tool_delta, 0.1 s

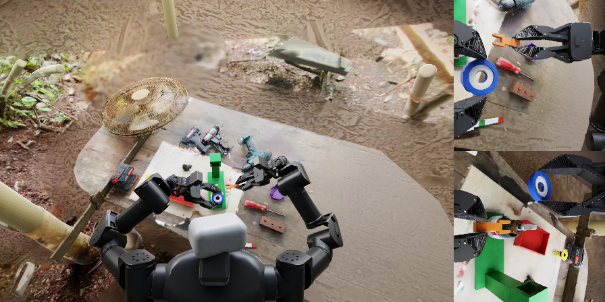R 75 1178 580, -76 65 -6, -7 0 100, 16. L -20 1142 498, 78 63 5, 6 0 -100, 54. Camera 1357, 2 83 55, 100 -2 0

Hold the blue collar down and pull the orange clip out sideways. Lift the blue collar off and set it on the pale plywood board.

R500500500500500500484 L495513500500498500460
